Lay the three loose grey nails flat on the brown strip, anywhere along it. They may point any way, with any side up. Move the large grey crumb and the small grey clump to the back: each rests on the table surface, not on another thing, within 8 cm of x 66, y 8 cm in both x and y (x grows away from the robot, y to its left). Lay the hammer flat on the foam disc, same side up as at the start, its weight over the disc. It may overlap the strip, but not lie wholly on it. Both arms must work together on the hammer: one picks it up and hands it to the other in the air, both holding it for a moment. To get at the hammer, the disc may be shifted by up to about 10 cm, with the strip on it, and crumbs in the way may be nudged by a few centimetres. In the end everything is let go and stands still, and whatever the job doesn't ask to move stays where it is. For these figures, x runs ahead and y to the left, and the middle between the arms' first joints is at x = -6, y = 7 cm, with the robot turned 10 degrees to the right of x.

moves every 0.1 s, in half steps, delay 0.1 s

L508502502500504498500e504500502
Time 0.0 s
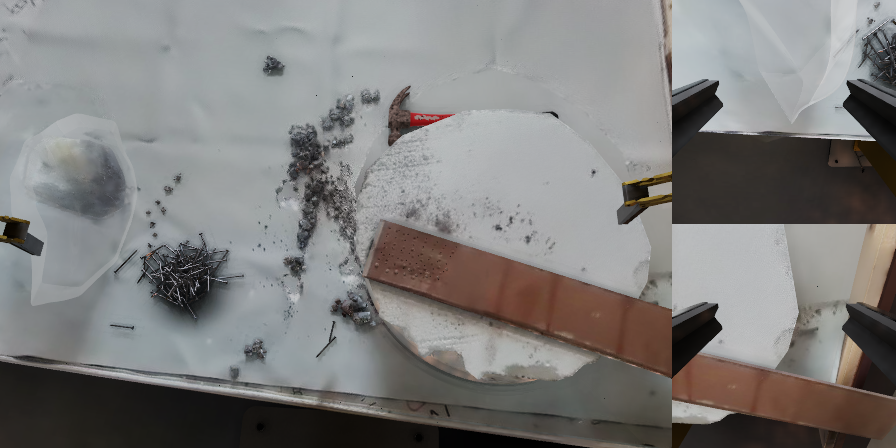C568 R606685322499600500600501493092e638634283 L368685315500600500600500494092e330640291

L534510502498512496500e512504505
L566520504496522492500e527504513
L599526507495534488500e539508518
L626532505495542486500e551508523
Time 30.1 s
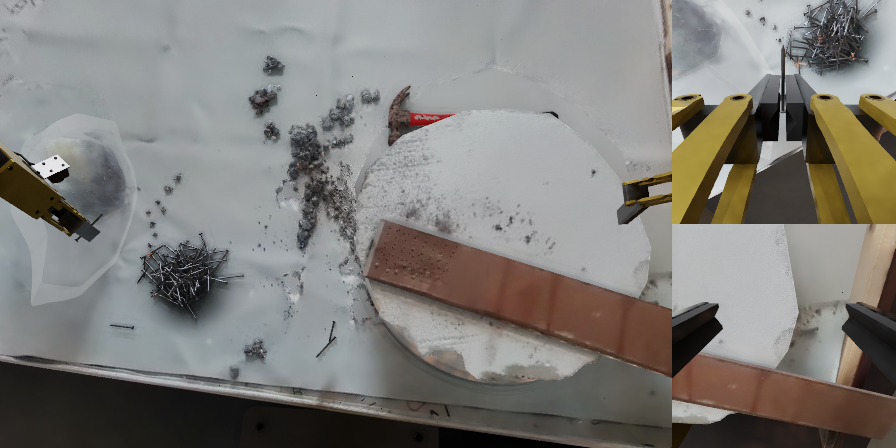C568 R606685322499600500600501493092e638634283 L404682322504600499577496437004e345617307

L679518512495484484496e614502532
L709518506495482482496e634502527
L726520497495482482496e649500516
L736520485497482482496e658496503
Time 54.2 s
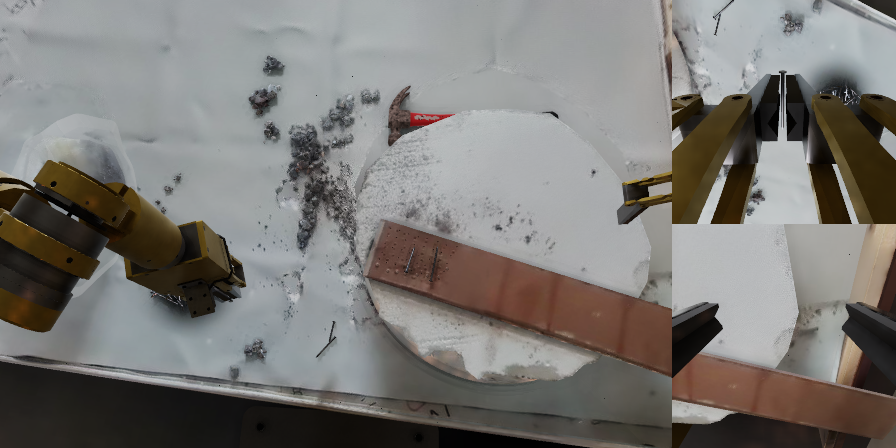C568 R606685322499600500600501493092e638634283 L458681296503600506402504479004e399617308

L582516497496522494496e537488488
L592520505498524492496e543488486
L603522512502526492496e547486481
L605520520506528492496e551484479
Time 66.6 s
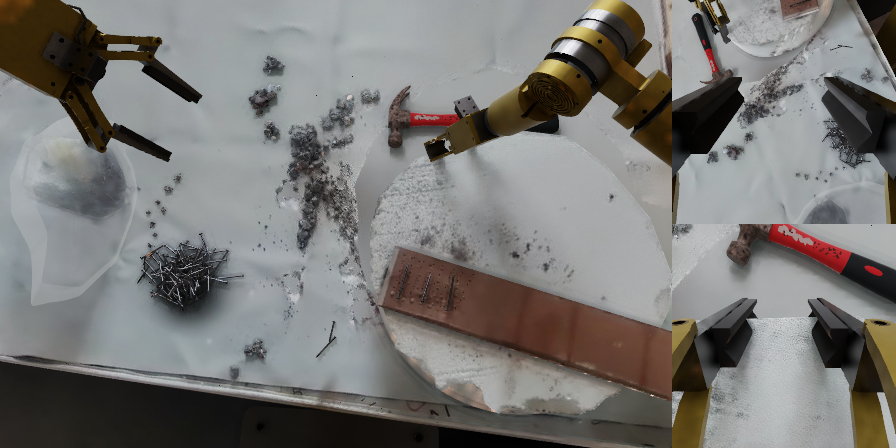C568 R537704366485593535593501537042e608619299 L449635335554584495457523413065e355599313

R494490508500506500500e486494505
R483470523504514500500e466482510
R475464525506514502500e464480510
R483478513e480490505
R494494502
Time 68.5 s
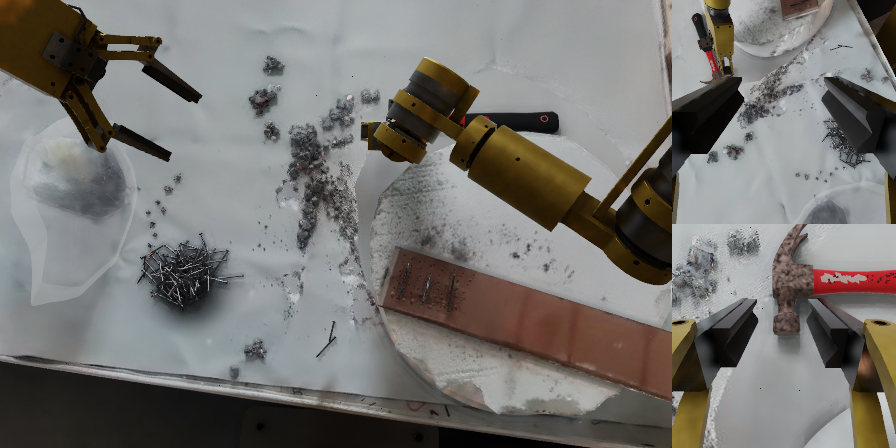C568 R515714382503583555600501494042e570623295 L449635335554584495457523413065e355599313

hold
R502514502e498508496
R504542502e491518490
R506548498e489520489
R502526496e494512494
R500508498
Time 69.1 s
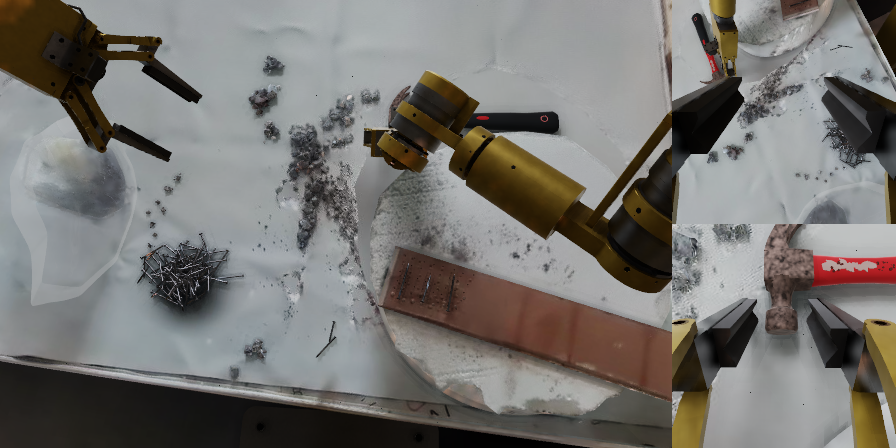C568 R517721382503583555600501493042e569625294 L449635335554584495457523413065e355599313

hold
hold
hold
R500500500500500500460
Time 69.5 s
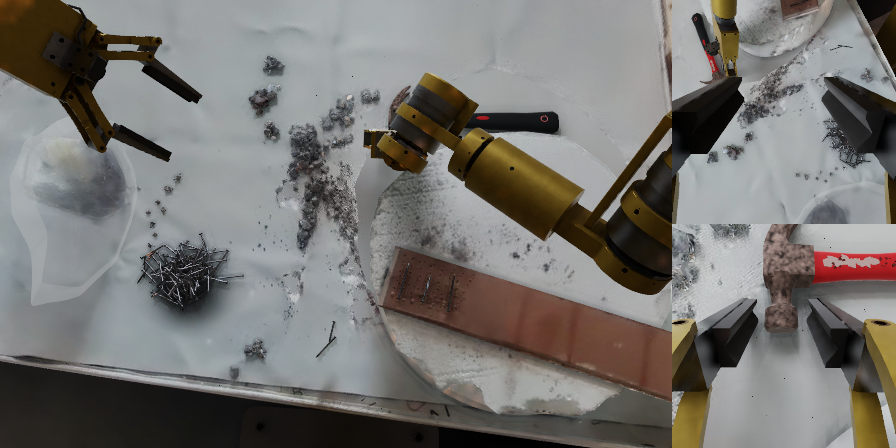C568 R517721382503583555600501494042e569626293 L449635335554584495457523413065e355599313

R500500500500500500460
R500500500500500500471
R500500498500500500473
R500500500500500500473
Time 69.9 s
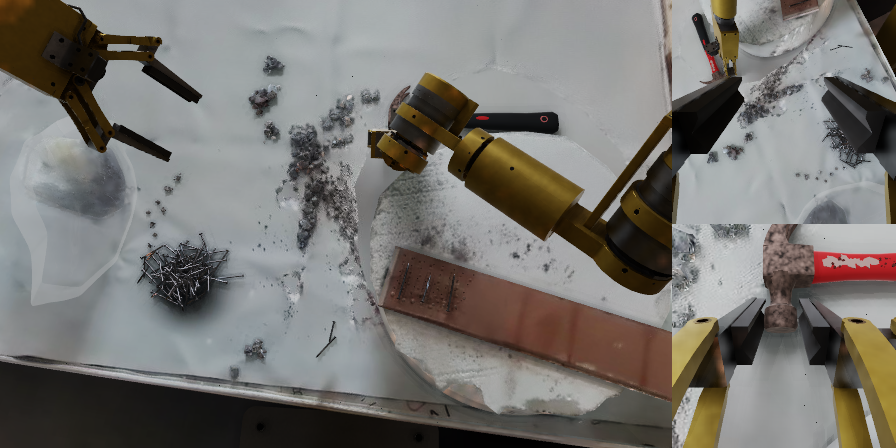C568 R517721382503583555600501494028e569626293 L449635335554584495457523413065e355599313

R502500500500500500473
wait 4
R500488502500498498490e498492502
R502460504496490492490e498476508
R502428506491480486490e501458514
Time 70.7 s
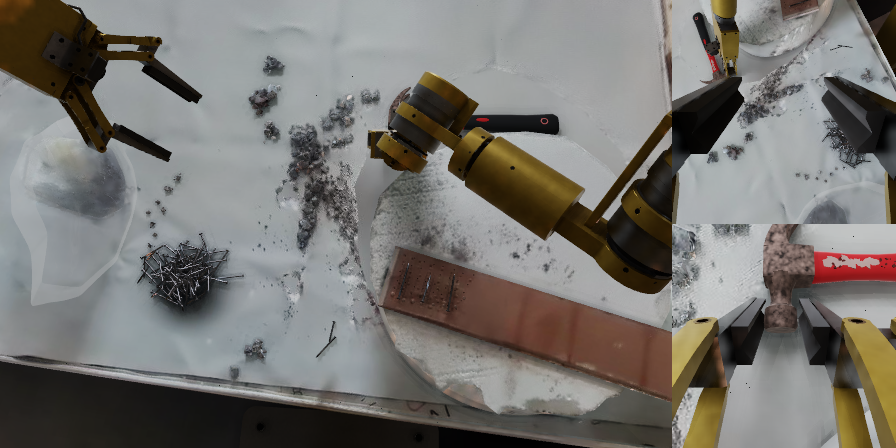C568 R517720381503584554600499495028e569624294 L449635335554584495457523413065e355599313

R498406508491478488490e503446518
R496410504491478490490e505448516
R496436504496484494490e503464510
R496472504e500484504
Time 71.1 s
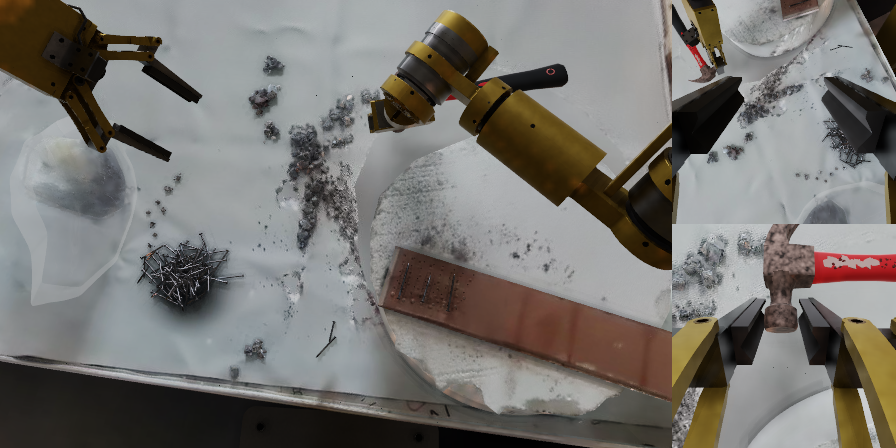C568 R516703381502588548599491512028e570616297 L449635335554584495457523413065e355599313

R500492502
hold
hold
hold
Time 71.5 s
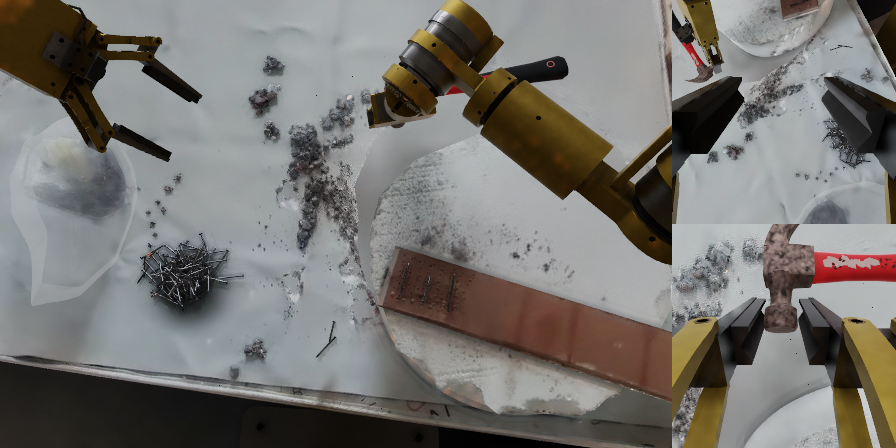C568 R516702381502588548599491513028e570614297 L449635335554584495457523413065e355599313

hold
Re496496498
R500500498498496498490e496496500
R502498496496492496490e498498500
R499498490496490496490e500496500
R497496486494486494490e504494502
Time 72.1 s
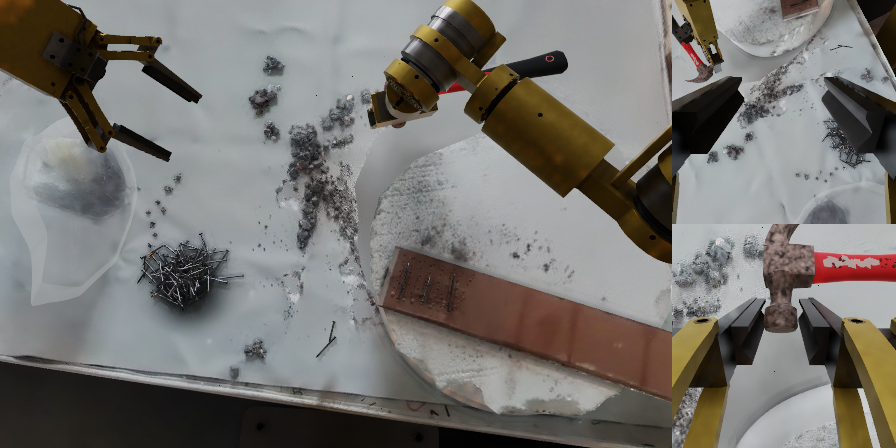C568 R516702380502589546598489517028e570614297 L449635335554584495457523413065e355599313

R499496486494482492490e504494502
R497494482492480494490e508494504
R499492480492476492490e510492503
R499490478492474492490e510492505
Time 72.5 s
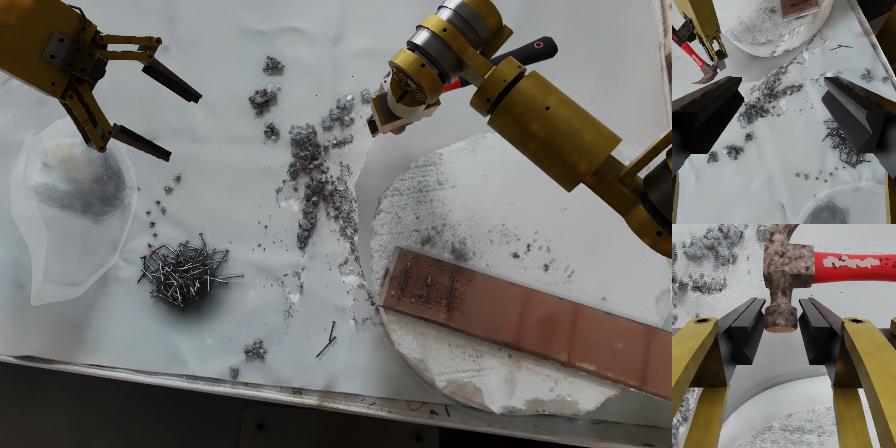C568 R516701377500591541594486532028e571613298 L449635335554584495457523413065e355599313

R497488474490470493490e510490505
R497488474490466493490e510490505
R494484472490464493490e512490505
R496482468490462493490e512488505
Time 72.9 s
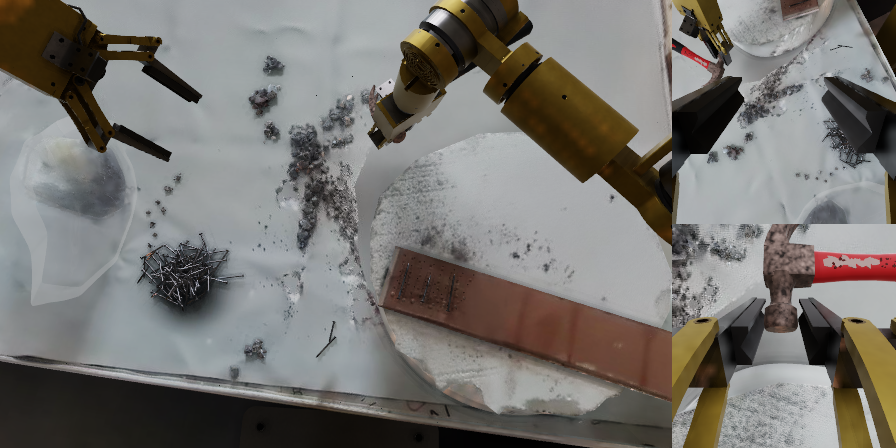C568 R515698370496595532579483559028e574611299 L449635335554584495457523413065e355599313

R492480466490460495490e514488505
R494476466490458495490e514488505
R492474464492456496490e516488505
R490472463492454498490e518488505
